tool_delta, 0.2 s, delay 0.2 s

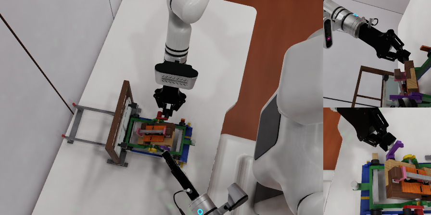R 18 849 328, -9 89 -45, -98 0 20, 13. L 16 834 191, -54 15 83, 25 97 0, 11. Camera 949, 0 93 37, 100 0 0

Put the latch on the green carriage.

R505514493499501500498 L493497504481498482489
